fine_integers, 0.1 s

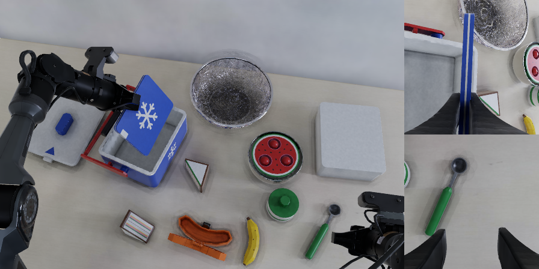R 245 -294 147, 34 1 -94, 0 -100 -1, 46. L 443 223 211, 30 -53 -79, -23 -84 48, 8. Camera 8 -3 963, 45 7 -89, 16 -99 0
24461,-29443,14725,-30878,73,-5362,4593,44302,22280,21055,25420,-1958,4889,803

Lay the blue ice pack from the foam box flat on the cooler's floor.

24389,-29457,14676,-30908,38,-5326,4558,44223,22205,20825,25433,-1975,4812,0
